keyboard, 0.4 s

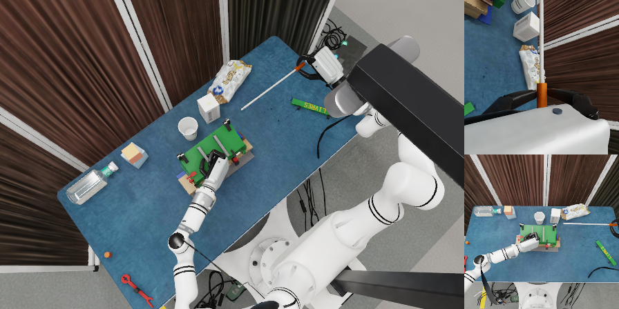R 224 924 637, -81 55 19, -40 -76 51, 13, tips -9 81 127, -8 119 133, -15 88 81, -33 87 76, -52 92 73. L -94 1040 355, -56 41 72, 79 0 62, 8, tips -7 82 134, -5 116 141, 6 89 89, 23 90 84, 42 97 82. Camera 1201, 0 94 33, 100 0 0

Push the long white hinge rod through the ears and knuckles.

R> a5 f19 w5 k9 l8 x13 L> x8
